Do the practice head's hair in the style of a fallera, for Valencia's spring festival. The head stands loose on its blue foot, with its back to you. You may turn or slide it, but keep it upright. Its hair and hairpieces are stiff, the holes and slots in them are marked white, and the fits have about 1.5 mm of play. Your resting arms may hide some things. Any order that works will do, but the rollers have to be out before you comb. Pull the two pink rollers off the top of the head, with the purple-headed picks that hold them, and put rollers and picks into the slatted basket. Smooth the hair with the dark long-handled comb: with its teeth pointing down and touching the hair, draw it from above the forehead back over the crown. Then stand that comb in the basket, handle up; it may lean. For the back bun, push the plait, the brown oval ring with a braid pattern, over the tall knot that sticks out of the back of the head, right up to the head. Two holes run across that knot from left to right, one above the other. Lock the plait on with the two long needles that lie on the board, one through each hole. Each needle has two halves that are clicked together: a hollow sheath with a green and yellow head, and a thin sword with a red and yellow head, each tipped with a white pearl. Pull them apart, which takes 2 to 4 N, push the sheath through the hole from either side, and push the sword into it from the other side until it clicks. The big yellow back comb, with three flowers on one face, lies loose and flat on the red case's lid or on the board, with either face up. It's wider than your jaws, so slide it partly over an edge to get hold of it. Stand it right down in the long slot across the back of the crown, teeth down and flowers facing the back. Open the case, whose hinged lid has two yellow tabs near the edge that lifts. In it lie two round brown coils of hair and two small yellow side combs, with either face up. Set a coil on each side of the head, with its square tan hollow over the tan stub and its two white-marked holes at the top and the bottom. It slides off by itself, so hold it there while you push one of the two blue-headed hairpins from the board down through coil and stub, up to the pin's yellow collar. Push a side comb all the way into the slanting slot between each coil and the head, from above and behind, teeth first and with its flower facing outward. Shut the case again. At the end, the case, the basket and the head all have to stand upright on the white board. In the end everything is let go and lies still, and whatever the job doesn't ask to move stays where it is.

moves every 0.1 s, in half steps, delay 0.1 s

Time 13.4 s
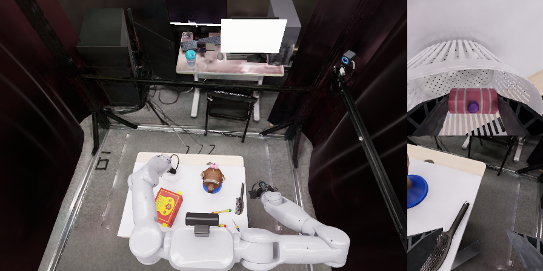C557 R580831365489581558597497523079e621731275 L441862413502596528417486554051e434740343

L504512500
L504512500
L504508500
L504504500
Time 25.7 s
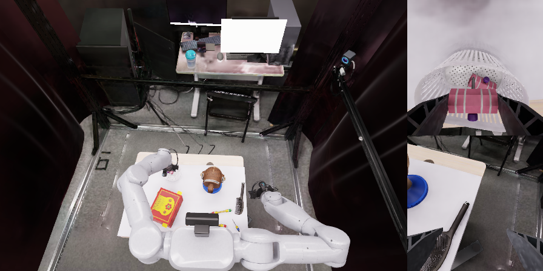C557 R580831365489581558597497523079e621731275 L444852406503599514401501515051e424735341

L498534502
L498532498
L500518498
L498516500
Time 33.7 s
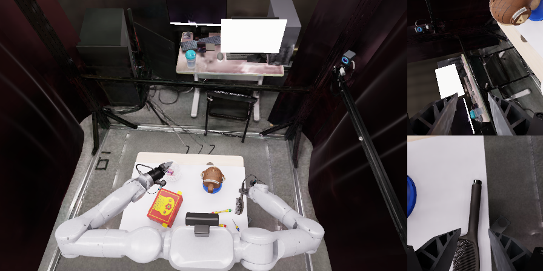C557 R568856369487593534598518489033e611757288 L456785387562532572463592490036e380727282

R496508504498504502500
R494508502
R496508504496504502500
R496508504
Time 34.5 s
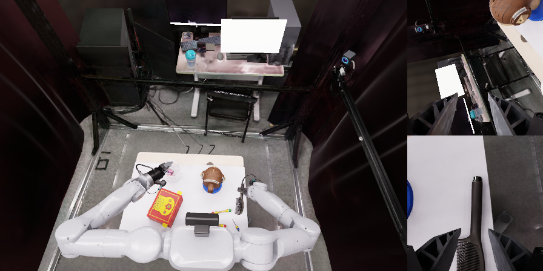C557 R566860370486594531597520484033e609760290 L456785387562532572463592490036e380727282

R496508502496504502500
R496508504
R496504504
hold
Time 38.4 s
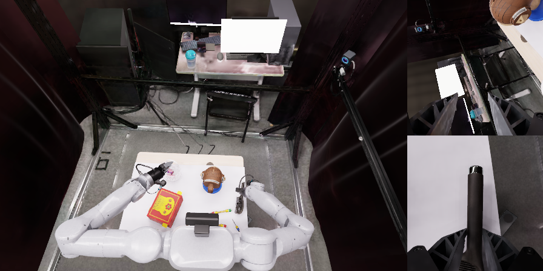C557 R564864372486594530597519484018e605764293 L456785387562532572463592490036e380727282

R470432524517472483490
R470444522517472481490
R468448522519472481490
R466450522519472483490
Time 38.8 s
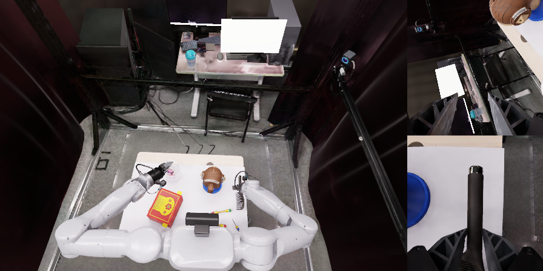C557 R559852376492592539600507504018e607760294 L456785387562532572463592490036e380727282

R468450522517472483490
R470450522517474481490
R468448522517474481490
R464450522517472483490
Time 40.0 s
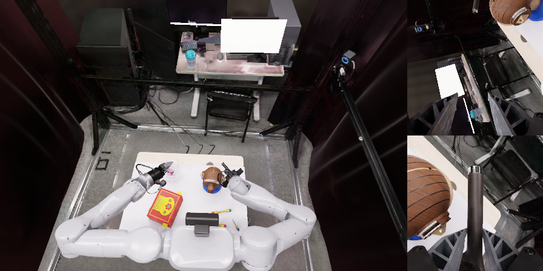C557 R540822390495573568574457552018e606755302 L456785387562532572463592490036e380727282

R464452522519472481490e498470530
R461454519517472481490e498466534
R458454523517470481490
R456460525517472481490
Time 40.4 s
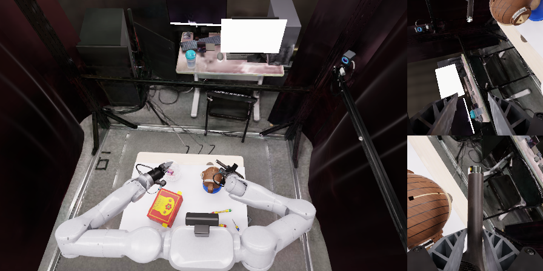C557 R533813394490565576555440558018e606751308 L456785387562532572463592490036e380727282

R463474520515478485490
R469484514511484491490
R471490510509486493490
R471490512509486491490
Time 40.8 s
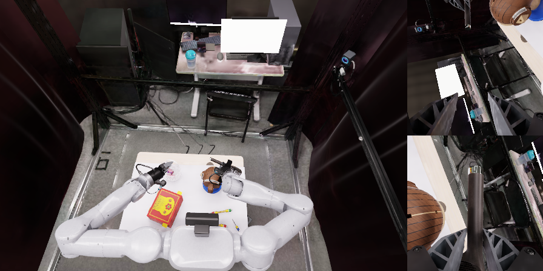C557 R526809398484558580540430559018e604748312 L456785387562532572463592490036e380727282

R471496510509486491490e486484527
R471500510507488492490e484484527
R471498512507488492490
R467498512509488493490
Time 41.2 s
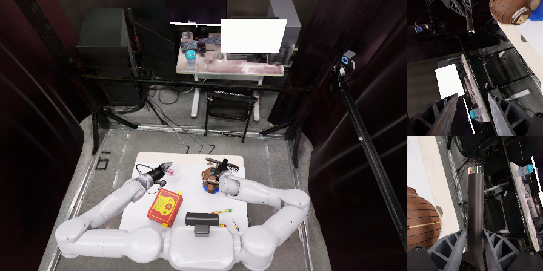C557 R521808400480555581530425558018e601746317 L456785387562532572463592490036e380727282

R469502508509488493490
R470508506506490494490
R472512506504492494490
R472514504504492494490
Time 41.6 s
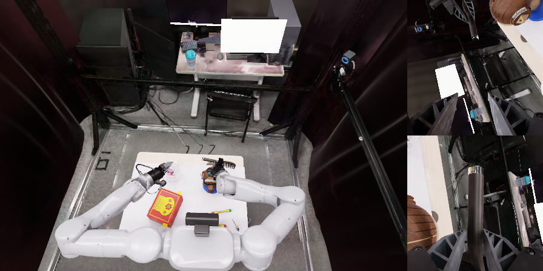C557 R515809401477552582522420556018e598746321 L456785387562532572463592490036e380727282

R472514504504492496490
R472514506502494496490e476496522
R472514506502494496490e474496524
R470508506506492496490
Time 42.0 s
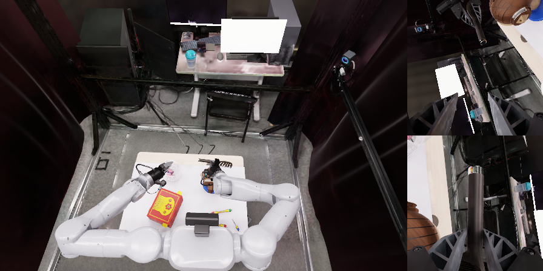C557 R510812402475551582517418555018e594747324 L456785387562532572463592490036e380727282

R480506505504494496490
R482510503502496496490
R482510503502496496490
R482512501502496498490
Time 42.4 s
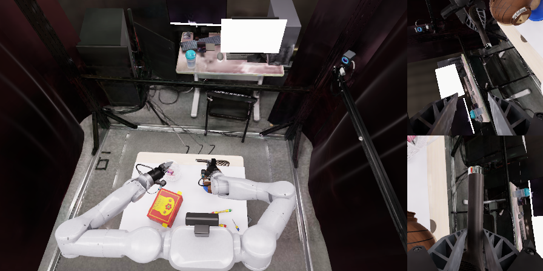C557 R506814404473549583512416553018e590747327 L456785387562532572463592490036e380727282

R484512501502496498490
R486512501
R486510501502496498490
R486508499e487496511
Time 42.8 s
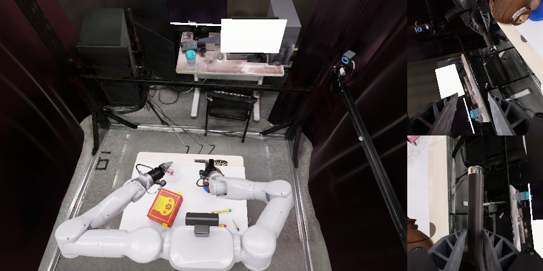C557 R503816404472548583510416553018e587748328 L456785387562532572463592490036e380727282

R488508499
R488502503502498498490
R492504503
R492504501502498498490
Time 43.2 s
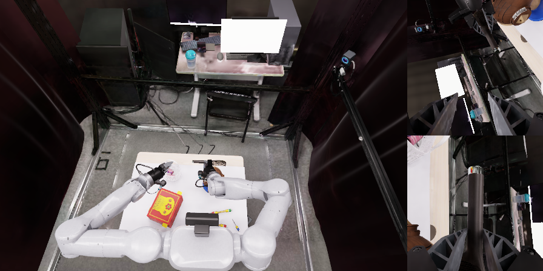C557 R501817404472548583509415552018e585748330 L456785387562532572463592490036e380727282

R492504501
R490506499502496498490
R492506499
R492506499
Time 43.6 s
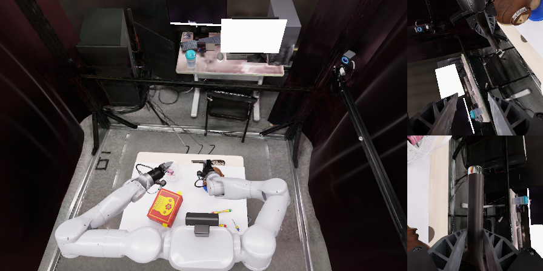C557 R500818405471547583507414551018e584748330 L456785387562532572463592490036e380727282

R490506501
R490508499500498500490
R490506499
R492506499502498498490e489494507
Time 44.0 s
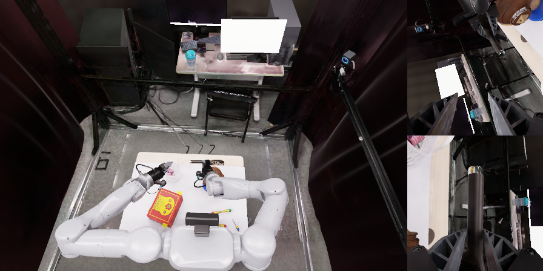C557 R498819405470547583506414551018e582749331 L456785387562532572463592490036e380727282

R494504500e491492507
hold
hold
hold
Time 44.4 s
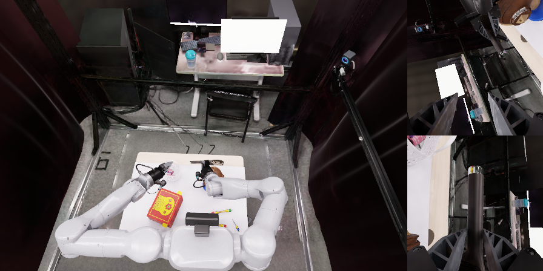C557 R498820405470547583505414550018e581748332 L456785387562532572463592490036e380727282

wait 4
R500502496
R500504494498500498490
R499508490496502496490
R497506492
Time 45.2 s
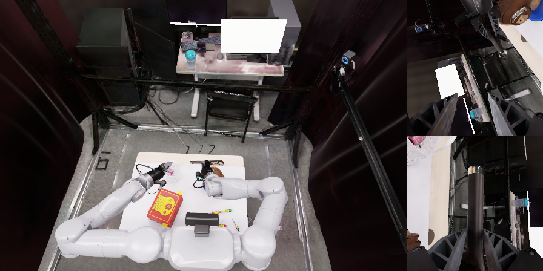C557 R498820405471547583505414550018e581748332 L456785387562532572463592490036e380727282

R495504492
R497506490496502498490
R499508490
R495504492
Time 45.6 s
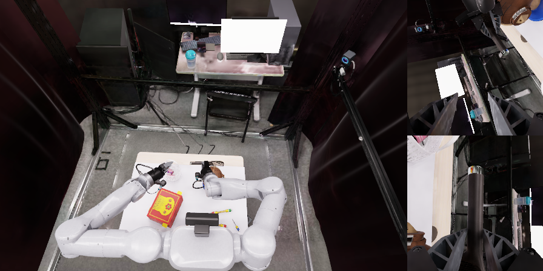C557 R498821404473549583504414551018e580748332 L456785387562532572463592490036e380727282

R497506492e494494506
R497506492e494494506
R497506492
R497506492
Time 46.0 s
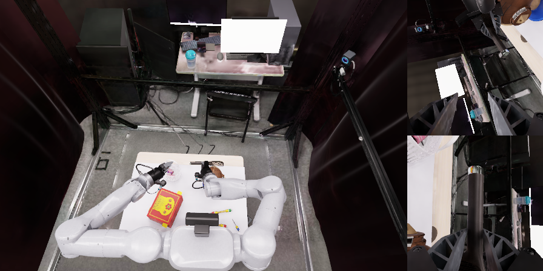C557 R498820404473548583504414551018e579748333 L456785387562532572463592490036e380727282

R497506492
R498506494
R498504496
R498504496
R498504496
R498504496
R498504496
R498504496
R499496488
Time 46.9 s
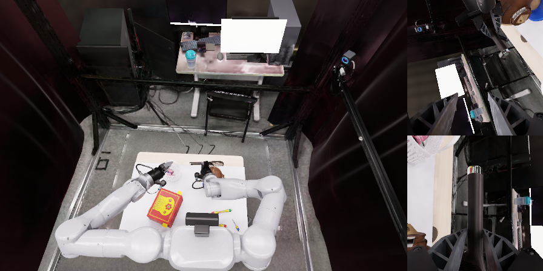C557 R497821403473549583504414551018e580748333 L456785387562532572463592490036e380727282

R497490480
R495484478
R497482482
R497482482
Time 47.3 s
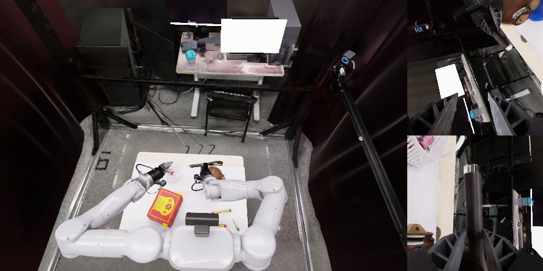C557 R496819399473550582503415552018e581747333 L456785387562532572463592490036e380727282

R499482482e502484504
R499484480e500484506
R497486480
R495488478
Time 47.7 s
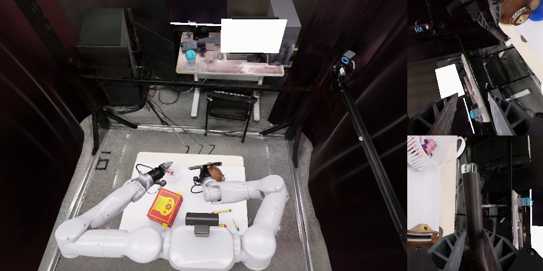C557 R496816395473550582504415553019e581745333 L456785387562532572463592490036e380727282

R497492478
R501496488
R501500488e493488508
R501502484e491486509
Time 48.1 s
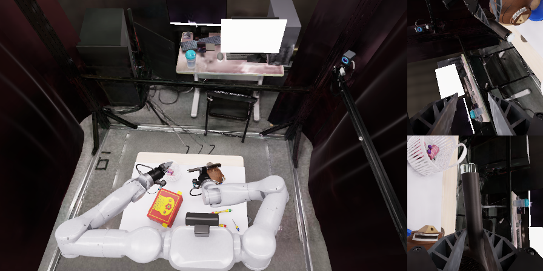C557 R495814391473549583504415552019e582746333 L456785387562532572463592490036e380727282

R499502482
R499504482
R499506484
R499508484e489492507
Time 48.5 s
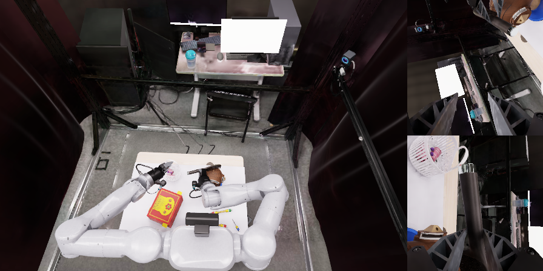C557 R494814388473549583504414551019e580744334 L456785387562532572463592490036e380727282

R501508484e487486511
R499510486
R499508488
R499510488
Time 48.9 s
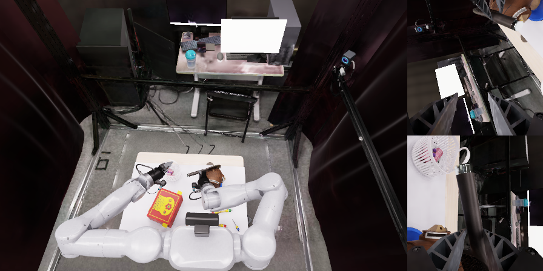C557 R494814386473548583504414551019e579742335 L456785387562532572463592490036e380727282

R499510486e485488509
R499512484e483484513
R499510488
R499508490
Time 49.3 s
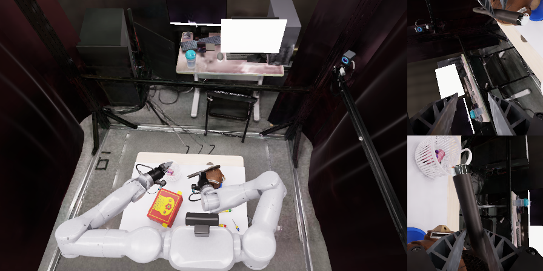C557 R494815384473548583504414551020e577741336 L456785387562532572463592490036e380727282

R499506488
R499508486e485486509
R499508488e481482513
R499508488
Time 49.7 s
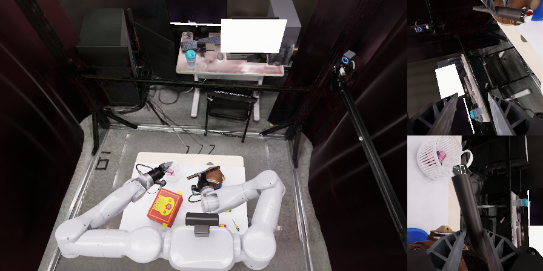C557 R493815382473548583504414551020e576740337 L456785387562532572463592490036e380727282

R499508486
R501508490
R502508494e487488507
R502506496e487486507
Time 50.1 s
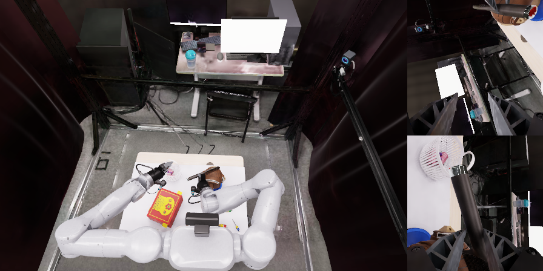C557 R493816381473548583504414551020e574739338 L456785387562532572463592490036e380727282

R502506496
R502506496
R502506498
R502506498
R502506498
R502504498
R499502492496502500490
R497500488494502500490
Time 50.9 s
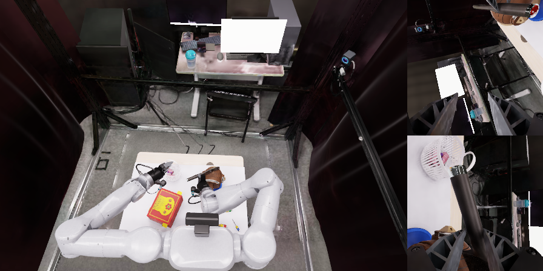C557 R493816380473549583504415552020e573738339 L456785387562532572463592490036e380727282

R497500492
R497498492496502502490e485482509
R497498490e481478511
R495498492496500500490
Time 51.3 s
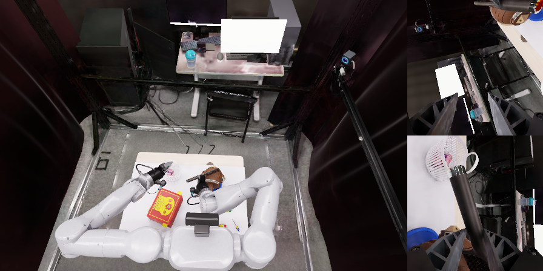C557 R492816378474552581505417555020e572736339 L456785387562532572463592490036e380727282

R494496494496502500490
R494496494496502502490
R494496494e486484507
R496496498498502502490e484480507
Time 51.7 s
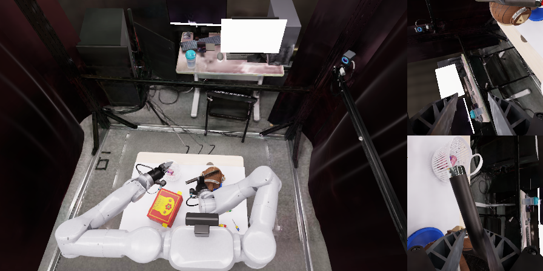C557 R491816376475555580506419558020e570735340 L456785387562532572463592490036e380727282

R496498496
R494496496498500500490
R494496496498502502490
R494496498498502502490
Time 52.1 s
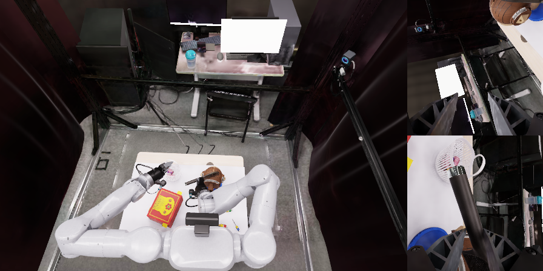C557 R491817374475557578506420560020e568733341 L456785387562532572463592490036e380727282

R498496500e486482505
R498496498498502500490e482478507
R496498496
R494498496498500502490
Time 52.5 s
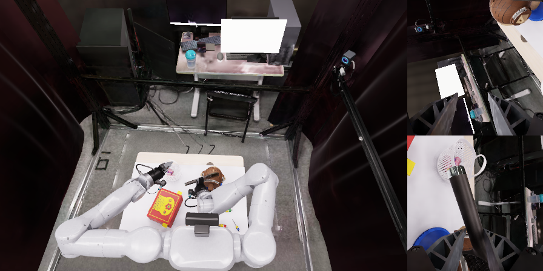C557 R490817373476559577507422562020e566731342 L456785387562532572463592490036e380727282

R494498494
R496500496
Re492492503
Re492490503
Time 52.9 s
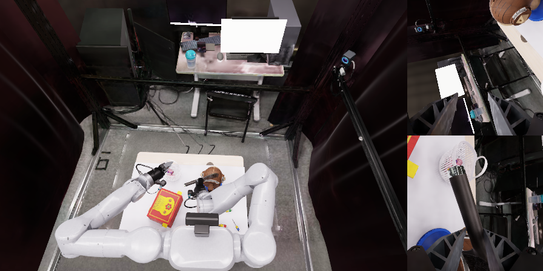C557 R490816372475559577508422562020e565730342 L456785387562532572463592490036e380727282

hold
hold
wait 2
R500490500498500500490 L505502488496504498500
R498482500498498500490 L510504477492508493500
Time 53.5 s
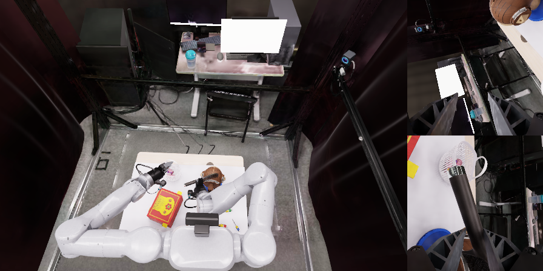C557 R490816372475559577508422563020e564729342 L457785387562533571464593490036e380727281

R498474502500496500490 L508506472493508491500
R497470508502494500490 L508506474493506489500
R497468508504494502490 L508510472491506489500
R499474510 L505506480492504493500
